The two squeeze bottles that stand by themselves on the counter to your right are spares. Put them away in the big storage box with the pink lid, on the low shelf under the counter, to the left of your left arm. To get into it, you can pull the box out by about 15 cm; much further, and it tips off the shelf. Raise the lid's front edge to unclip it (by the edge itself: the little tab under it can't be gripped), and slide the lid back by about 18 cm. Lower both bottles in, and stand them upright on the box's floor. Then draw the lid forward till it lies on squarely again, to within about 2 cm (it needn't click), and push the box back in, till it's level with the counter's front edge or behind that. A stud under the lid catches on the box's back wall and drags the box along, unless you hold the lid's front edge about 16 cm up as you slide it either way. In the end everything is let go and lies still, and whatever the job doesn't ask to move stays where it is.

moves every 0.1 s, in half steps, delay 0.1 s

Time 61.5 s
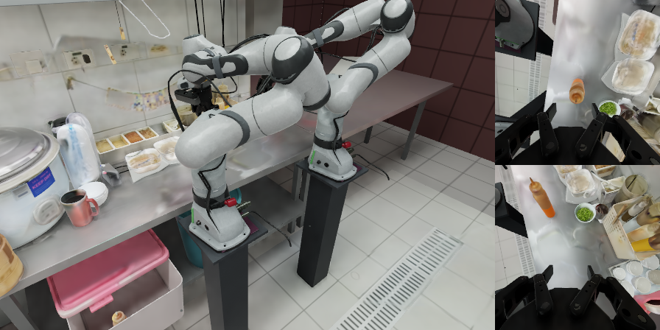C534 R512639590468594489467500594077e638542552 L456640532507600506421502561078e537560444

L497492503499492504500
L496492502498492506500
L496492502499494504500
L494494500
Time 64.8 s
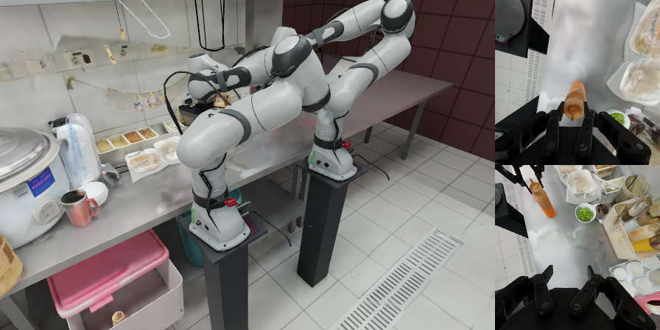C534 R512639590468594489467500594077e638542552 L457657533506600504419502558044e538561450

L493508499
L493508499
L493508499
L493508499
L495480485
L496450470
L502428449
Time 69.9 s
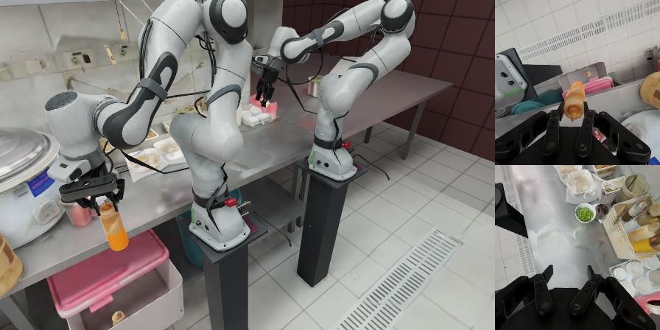C534 R512639590468594489467500594077e638542552 L398651409498600507407501463044e480530474

L491500495
L493500496
L494500500
L496498499
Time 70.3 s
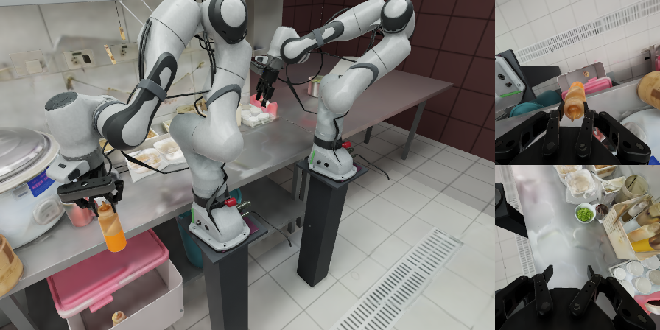C534 R512639590468594489467500594077e638542552 L397651408498600507406500465044e479530474

hold
hold
hold
hold
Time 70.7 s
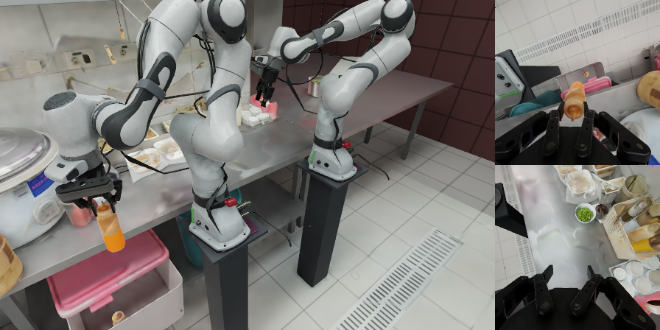C534 R512639590468594489467500594077e638542552 L396651408498600507406500465044e479530473

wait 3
L503530505
L505560507
L506584508
L508602512
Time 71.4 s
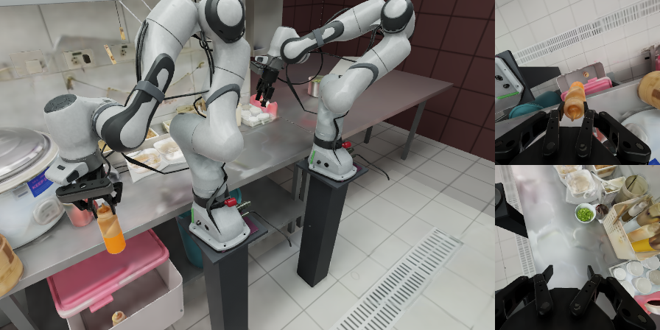C534 R512639590468594489467500594077e638542552 L396655408498600506406500466044e476529470

L509610513
L508608515
L508608515
L509608513
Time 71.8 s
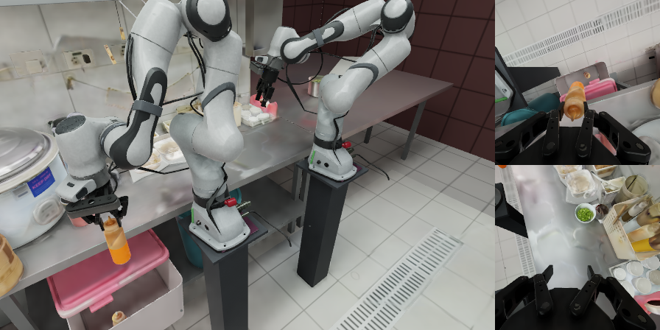C534 R512639590468594489467500594077e638542552 L397670409499600506406501466044e467526460

L509604513
L511606515
L513608516
L514608515
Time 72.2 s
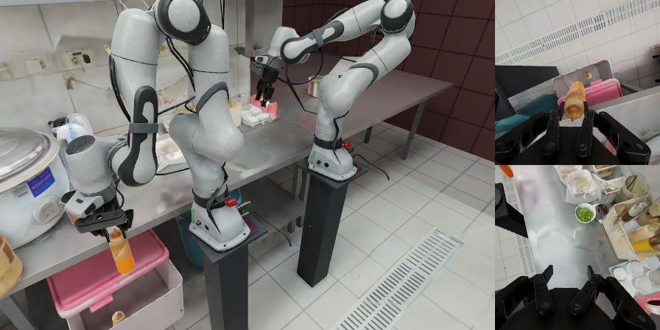C534 R512639590468594489467500594077e638542552 L397683410498600506406500466044e455525443

L514610517
L513612519
L513610522504494501490
L510610522503494500490
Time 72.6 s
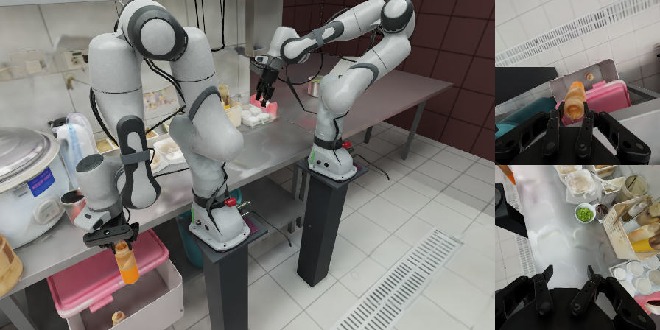C534 R512639590468594489467500594077e638542552 L399698410497600506406499466044e442531424

L506610521
L504606517
L504608511
L505610507
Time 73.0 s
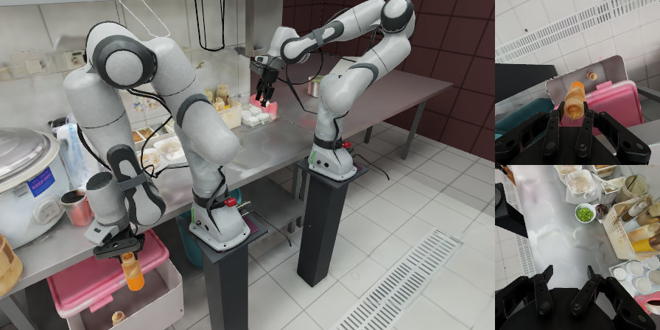C534 R512639590468594489467500594077e638542552 L399712413497600507406500466044e427543413

L507606504
L509608502
L509610502
L510606501
